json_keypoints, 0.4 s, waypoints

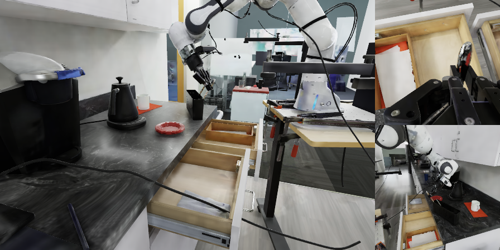R 510 52 371, -52 27 -81, 47 88 0, 15. Camera 562 1082 553, 5 -94 -34, -100 -5 0
{"arm": {"points": [573.0, 19.4, 467.6, 502.1, 36.7, 370.8, 518.4, 67.5, 370.6]}}

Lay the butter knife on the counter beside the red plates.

{"arm": {"points": [561.2, 26.0, 515.3, 493.7, 49.9, 418.4, 503.1, 67.7, 418.4]}}
